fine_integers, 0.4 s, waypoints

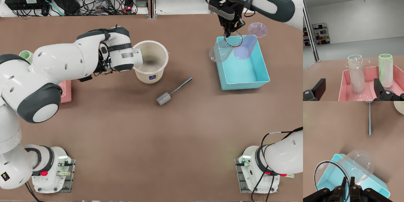R 537 -347 342, -22 -10 -97, 78 58 -24, 7. L 410 396 252, -11 98 -13, 99 10 -11, 86. Camera -62 -14 1057, 35 2 -94, 0 -100 -2
53708,-34713,34196,-13458,-26513,2871,658,40992,39598,25234,-12733,-12791,-9868,8596

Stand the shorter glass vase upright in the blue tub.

51249,-45180,30998,-13123,-25677,5612,4,44599,47168,20132,-9344,-15097,-7996,8582
